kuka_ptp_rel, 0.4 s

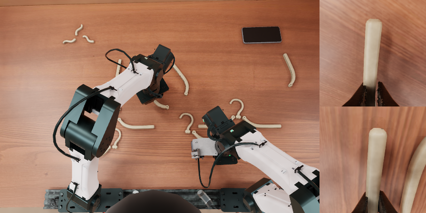R joints 32 76 32 -45 1 -62, 152 -161 34, 2 -1 -100, 100 5 2, 11. L joints -30 120 83 -50 -3 -59, 347 63 33, 5 2 -100, 49 -87 1, 11. Camera 13 11 930, 31 3 -95, 0 -100 -3

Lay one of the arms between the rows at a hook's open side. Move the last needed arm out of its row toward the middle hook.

R: PTP_REL {A1 -0.82, A2 1.86, A3 -1.80, A4 3.68, A5 0.01, A6 -0.81}
R: GRIP(0.0)
L: PTP_REL {A1 -0.20, A2 1.30, A3 -0.74, A4 2.21, A5 0.09, A6 -0.29}
L: GRIP(0.0)
